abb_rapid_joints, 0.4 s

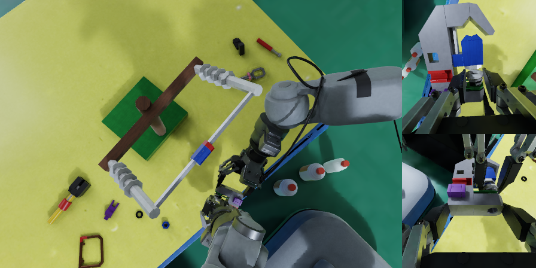R joints 13 49 -67 88 34 3 -54, 413 32 123, -19 68 -71, 89 43 18, 74. L joints -60 -70 117 -117 68 -25 16, 421 72 120, 27 -17 -95, 88 43 18, 25. Camera 463 91 957, 14 -13 -98, -67 -74 0
T_ROB_R: MoveAbsJ [12.7,48.8,-67.0,87.6,34.4,2.9,-54.4], vmax, fine, tool0;
T_ROB_R: g_MoveTo 74.0;
T_ROB_L: MoveAbsJ [-60.2,-70.3,117.2,-116.6,67.7,-25.0,16.4], vmax, fine, tool0;
T_ROB_L: g_MoveTo 25.0;

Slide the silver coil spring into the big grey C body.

T_ROB_R: g_MoveTo 32.3;
T_ROB_L: MoveAbsJ [-60.1,-70.3,117.1,-116.7,67.7,-25.1,16.4], vmax, fine, tool0;
T_ROB_L: g_MoveTo 40.0;
